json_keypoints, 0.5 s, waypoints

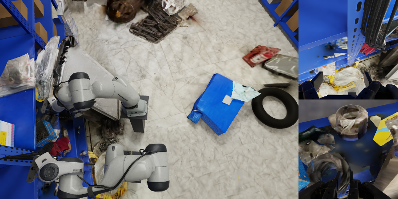R 646 -124 83, 65 0 -76, 0 -100 1, 22. L 345 299 380, 45 -1 -89, 0 -100 2, 87. Camera -212 270 1443, 3 -39 -92, -100 -8 0
{"right": {"points": [568.0, -123.9, 174.0, 646.3, -103.2, 83.1, 646.5, -145.4, 83.4]}, "left": {"points": [291.7, 301.1, 486.9, 345.5, 245.7, 380.5, 345.2, 353.1, 378.6]}}

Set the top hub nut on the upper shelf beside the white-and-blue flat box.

{"right": {"points": [590.6, -115.5, 159.7, 668.8, -83.8, 68.6, 669.0, -147.5, 68.8]}, "left": {"points": [291.7, 301.1, 486.9, 345.5, 245.7, 380.5, 345.2, 353.2, 378.6]}}
